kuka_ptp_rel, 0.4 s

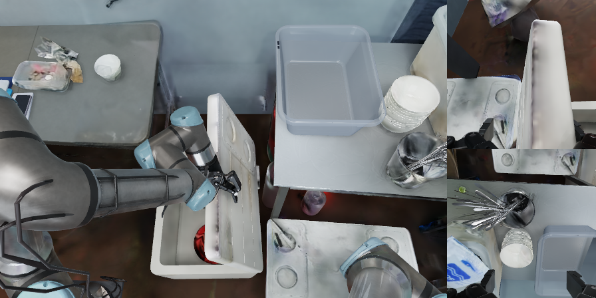R joints 44 -127 111 -95 -71 -41, 371 -463 1218, 48 -2 -87, 2 100 -1, 88. L joints 44 -65 122 -138 -122 -45, 311 59 785, -47 -28 -84, -8 96 -27, 87. Camera 6 -1 1728, 46 6 -89, 3 -100 -5

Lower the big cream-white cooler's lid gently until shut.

L: PTP_REL {A1 2.76, A2 0.86, A3 1.42, A4 0.05, A5 -1.51, A6 4.33}
L: GRIP(87.6)
